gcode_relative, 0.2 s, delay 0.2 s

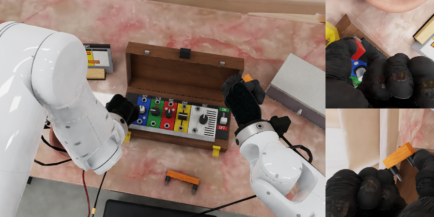R 456 -182 260, 65 -33 -69, -64 -72 -26, 49, tips 1 -114 203, 0 -180 202, 8 -122 129, 21 -120 123, 31 -118 111. L 393 143 70, -1 0 -100, 100 -1 -1, 34, tips -11 119 190, -10 168 192, -1 122 126, 9 123 120, 18 125 101. Camera 85 -24 957, 38 6 -93, 15 -99 0

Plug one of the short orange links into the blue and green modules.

T1 G91 G1 X0.9 Y21.7 Z-7.4 A-12.2 B-9.2 C7.1 S42.1
T2 G91 G1 X0.0 Y0.0 Z0.0 A0.0 B0.0 C0.0 S34.7
